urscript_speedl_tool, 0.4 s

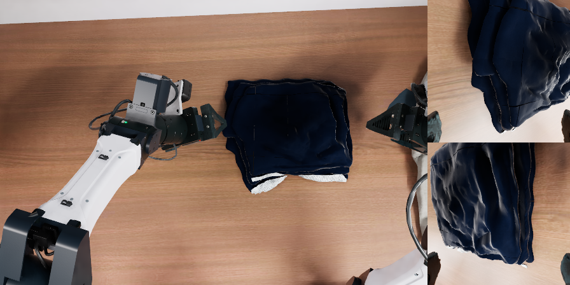R 351 767 321, -58 75 32, 78 62 -4, 90. L -26 778 331, 61 72 32, 77 -64 -2, 91. Camera 910, -1 93 36, 100 1 0

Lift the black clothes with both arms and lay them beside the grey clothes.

speedl(in_tool([0.000, 0.000, 0.000, 0.01, 0.00, 0.00]), a=5) # right
rq_move(0) # right
speedl(in_tool([0.000, 0.001, -0.002, 0.00, 0.00, 0.00]), a=5) # left
rq_move(1) # left
